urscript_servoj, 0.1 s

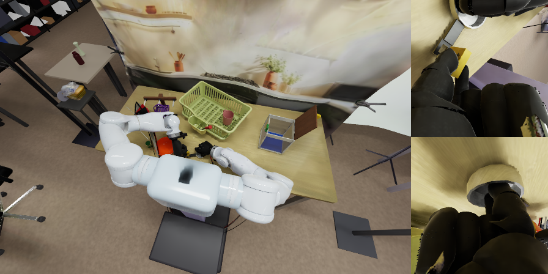R joints -62 -56 13 -92 -52 -2 1, 316 65 18, -39 52 -76, -80 -59 1, 0, tips 27 -138 198, 15 -152 182, -4 -126 111, 10 -126 101, 20 -115 89. L joints 24 -41 13 -91 152 7 81, 282 147 61, 24 -18 -95, -92 -35 -17, 8, tips 19 146 191, 21 157 180, -1 135 104, 16 126 89, 28 121 85. Camera -138 -92 1042, 50 12 -86, 24 -97 0
servoj([-1.0843, -0.9822, 0.2238, -1.6128, -0.9014, -0.0362, 0.0157]) # right
rq_move(255) # right
set_thumb([0.027, -0.138, 0.198]) # right
set_index([0.015, -0.152, 0.182]) # right
set_middle([-0.004, -0.126, 0.111]) # right
set_ring([0.010, -0.126, 0.101]) # right
set_little([0.020, -0.115, 0.089]) # right
servoj([0.4153, -0.7129, 0.2310, -1.5803, 2.6485, 0.1285, 1.4188]) # left
rq_move(234) # left
set_thumb([0.019, 0.146, 0.191]) # left
set_index([0.021, 0.157, 0.180]) # left
set_middle([-0.001, 0.135, 0.104]) # left
set_ring([0.016, 0.126, 0.089]) # left
set_little([0.028, 0.121, 0.085]) # left

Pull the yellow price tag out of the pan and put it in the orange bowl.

servoj([-1.0601, -0.9142, 0.2466, -1.7302, -0.8777, -0.0461, 0.0662]) # right
rq_move(221) # right
set_thumb([0.025, -0.136, 0.200]) # right
set_index([0.015, -0.154, 0.183]) # right
servoj([0.3903, -0.6448, 0.2170, -1.6399, 2.6257, 0.0849, 1.4111]) # left
rq_move(255) # left
set_thumb([0.018, 0.146, 0.191]) # left
set_index([0.021, 0.158, 0.180]) # left
